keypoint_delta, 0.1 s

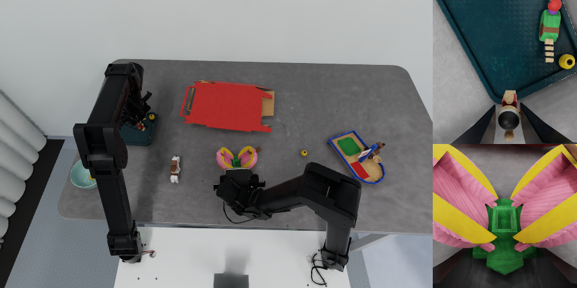R 68 857 411, -3 51 86, 100 -1 4, 54. L -288 755 566, -15 99 9, 51 0 86, 20. Camera 872, -1 85 53, 100 1 0

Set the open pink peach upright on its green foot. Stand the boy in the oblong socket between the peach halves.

R498504501517491506493493502 L500500500493500489506500511
